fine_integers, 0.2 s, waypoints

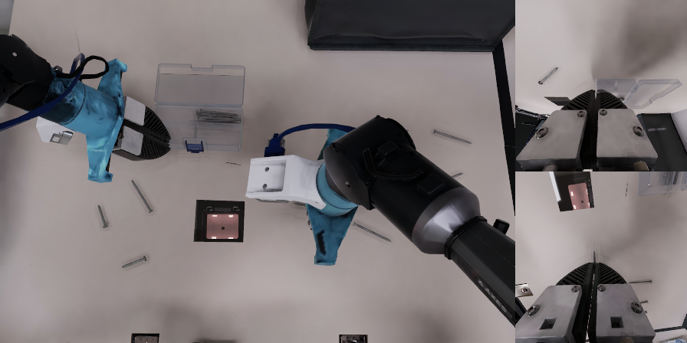R 254 -100 43, 3 9 -100, 99 -13 2, 2. L 349 122 27, -3 -52 -85, 100 -4 -1, 2. Camera 119 -29 692, 27 1 -96, 0 -100 -1
25381,-9954,4274,-23191,-20461,-1327,234,34944,12244,2729,19519,18855,-5664,186

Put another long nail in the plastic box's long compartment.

28962,-7853,5780,-22593,-20286,-2214,0,34935,12252,2726,19517,18869,-5668,0
